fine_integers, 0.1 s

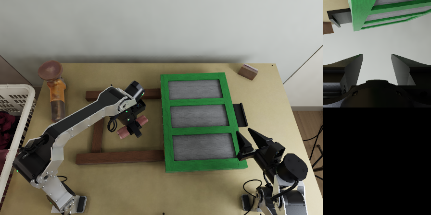R 228 -290 158, 91 33 -24, -28 94 20, 51. L 286 129 81, 5 -8 -100, 81 58 -1, 38. Camera -1 15 810, 45 -1 -89, 0 -100 1
22765,-29018,15790,-1228,18254,3922,5073,28562,12883,8107,14024,27194,-753,3835

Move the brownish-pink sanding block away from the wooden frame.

24031,-31505,13679,862,19823,5572,4976,21971,13556,9403,16070,25954,-895,0
